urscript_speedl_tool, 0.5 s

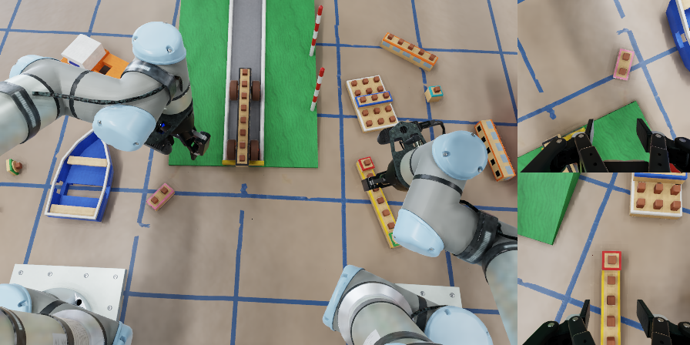R 293 829 332, -7 97 25, 96 0 28, 62. L -159 774 382, -4 100 -8, -89 0 45, 59. Camera 900, 1 92 39, 100 -1 0

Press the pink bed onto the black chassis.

speedl(in_tool([0.000, 0.000, 0.000, 0.00, 0.00, 0.00]), a=5) # right
rq_move(74) # right
speedl(in_tool([0.046, 0.013, 0.021, 0.00, -0.04, 0.12]), a=5) # left
rq_move(81) # left
